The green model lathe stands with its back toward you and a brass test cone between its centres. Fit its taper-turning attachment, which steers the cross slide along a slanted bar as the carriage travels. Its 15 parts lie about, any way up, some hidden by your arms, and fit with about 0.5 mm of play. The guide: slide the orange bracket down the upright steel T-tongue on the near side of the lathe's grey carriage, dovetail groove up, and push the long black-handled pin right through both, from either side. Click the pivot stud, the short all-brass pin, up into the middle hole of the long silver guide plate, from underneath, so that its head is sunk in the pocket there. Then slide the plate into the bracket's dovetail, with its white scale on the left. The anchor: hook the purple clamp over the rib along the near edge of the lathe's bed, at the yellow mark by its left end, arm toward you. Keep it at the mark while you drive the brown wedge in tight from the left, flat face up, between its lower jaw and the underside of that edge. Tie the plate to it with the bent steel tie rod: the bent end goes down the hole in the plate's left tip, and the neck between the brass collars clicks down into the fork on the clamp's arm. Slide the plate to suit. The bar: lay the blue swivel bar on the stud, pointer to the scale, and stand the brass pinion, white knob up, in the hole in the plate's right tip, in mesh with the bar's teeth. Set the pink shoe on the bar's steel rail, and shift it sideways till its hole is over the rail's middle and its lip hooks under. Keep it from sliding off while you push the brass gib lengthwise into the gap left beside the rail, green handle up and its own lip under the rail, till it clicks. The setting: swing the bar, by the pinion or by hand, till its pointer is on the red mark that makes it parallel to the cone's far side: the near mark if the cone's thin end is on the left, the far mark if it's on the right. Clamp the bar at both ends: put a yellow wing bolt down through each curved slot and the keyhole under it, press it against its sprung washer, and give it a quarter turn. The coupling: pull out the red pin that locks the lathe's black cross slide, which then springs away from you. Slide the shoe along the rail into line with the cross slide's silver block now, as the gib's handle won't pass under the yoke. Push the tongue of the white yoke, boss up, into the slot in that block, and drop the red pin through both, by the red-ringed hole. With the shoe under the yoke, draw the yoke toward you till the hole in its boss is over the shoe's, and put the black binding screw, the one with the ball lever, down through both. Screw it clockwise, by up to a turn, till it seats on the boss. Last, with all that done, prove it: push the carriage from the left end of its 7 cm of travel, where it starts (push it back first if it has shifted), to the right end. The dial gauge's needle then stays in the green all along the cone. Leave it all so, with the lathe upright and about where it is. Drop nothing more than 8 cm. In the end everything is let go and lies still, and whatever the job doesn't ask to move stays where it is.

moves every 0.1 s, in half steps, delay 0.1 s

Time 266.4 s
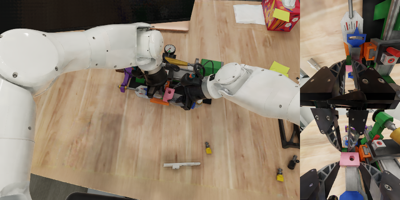C562 R521680349433571520530501595047e591587278 L514676348525596491532501595014e444578309

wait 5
R500500502 L502500498500500500514
R500498502 L500500500500500500508
L496488500500500500508
L494474503
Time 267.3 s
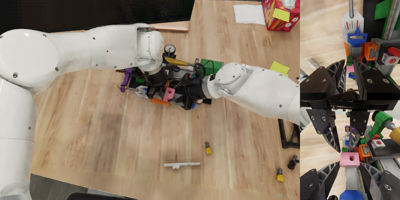C562 R521680349433571520530501595047e591587278 L514676347525596490532501595022e444578308

L475456509
L458446515
R498500500 L448450520502498500505
R494500503 L452462518502500502505
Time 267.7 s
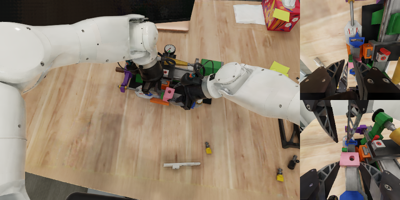C562 R521680349432571520530501595047e591587278 L509668348526596490532501595024e440574308

R494500503 L458472515
L475484511
R492502503 L479488509
R485502506 L477488507
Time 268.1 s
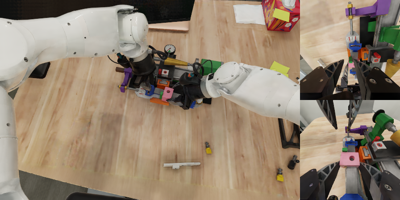C562 R520679349432571520530501595047e591587278 L503663350526596490533501594027e435570306

R486502504 L481490508
R488504503 L489494505
R488504503 L493498505
R488502503 L493498505
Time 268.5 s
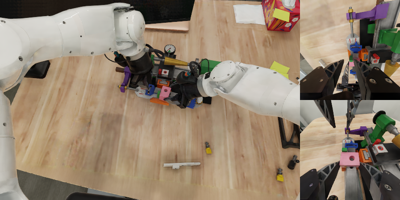C562 R517679350432571520530501595047e589588280 L501662350526596490533501594027e434569306

R488502503 L495498505
R486504504 L495498505
R488504503 L495498505
R490504503 L496498502
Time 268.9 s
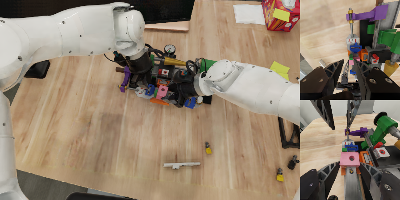C562 R514679351432571520530501595047e588588281 L501662351525596490533501594027e434569306

R492502503
R496502500
hold
hold
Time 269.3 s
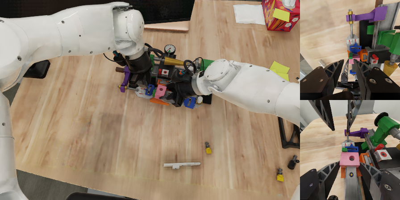C562 R513679351432571520530501595047e587588281 L500662351525596491533501595027e434569306

hold
R500502500500500500514
R500502500500500500508
hold
R502504498
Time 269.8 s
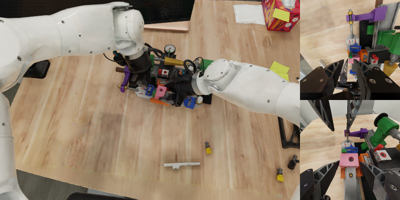C562 R513679352432571521530501595055e587588281 L500662351525596491532501595027e434569306

hold
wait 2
R508496497
R514488496
R526474495
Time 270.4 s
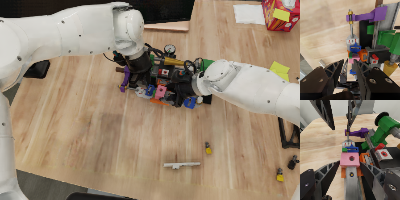C562 R513679351432571520530501595055e588588281 L500662351525596491533501595027e434569306

R535464494
R534466496
R528472497
R514484498
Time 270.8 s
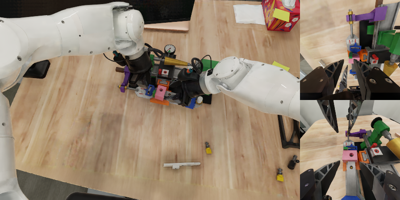C562 R518674349432571520530501595055e591585278 L500662351525596491533501595027e434569306

R508492501
R502496500
hold
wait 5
R508500499500496496500
